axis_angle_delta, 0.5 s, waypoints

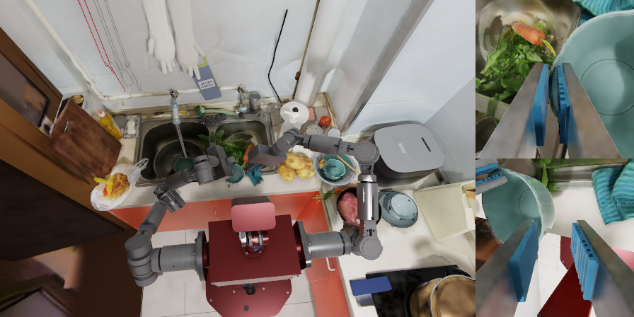R 385 -51 351, 0 49 -87, 1 -87 -49, 25. L 428 47 322, 34 -37 -87, -93 -25 -26, 7. Camera -123 44 1408, 47 -3 -88, -8 -100 -1

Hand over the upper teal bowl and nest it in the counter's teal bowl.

right position: -0.4 3.7 -4.1; rotation: 0.05 0.97 -0.22 0.7; gripper: 2.3
left position: 0.0 0.0 0.0; rotation: -0.70 -0.39 0.60 0.2; gripper: 0.0
